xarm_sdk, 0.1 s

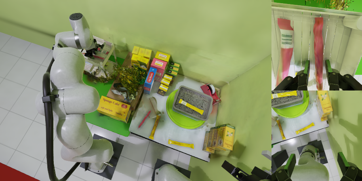R 149 -369 506, 25 -7 -97, -26 -96 0, 91. L 583 527 235, 0 0 -100, -100 -5 0, 38. Camera 107 26 1134, 33 12 -93, 34 -94 0
right.set_servo_cartesian([149.3, -368.6, 506.5, 179.9, -15.2, -15.2])
right.set_gripper_position(850)
left.set_servo_cartesian([583.4, 527.0, 235.4, 179.8, 0.3, -87.4])
left.set_gripper_position(356)

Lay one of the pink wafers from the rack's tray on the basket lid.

right.set_servo_cartesian([149.3, -368.6, 506.5, 179.9, -15.1, -15.2])
left.set_servo_cartesian([583.5, 525.9, 233.4, 180.0, 0.0, -87.4])
left.set_gripper_position(358)
